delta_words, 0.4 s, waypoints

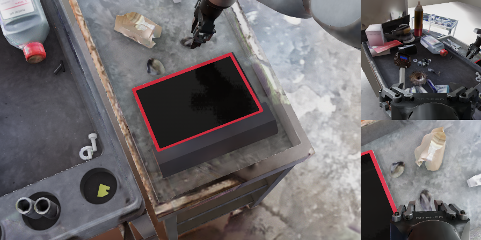R 29 1031 548, -26 96 -4, 5 6 100, 40. L -462 691 130, 19 59 78, 98 -5 -20, 102. Camera 865, 0 95 32, 100 0 0

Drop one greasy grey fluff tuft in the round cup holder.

R right 1 down 11 away 1 tipaway 0 open 1
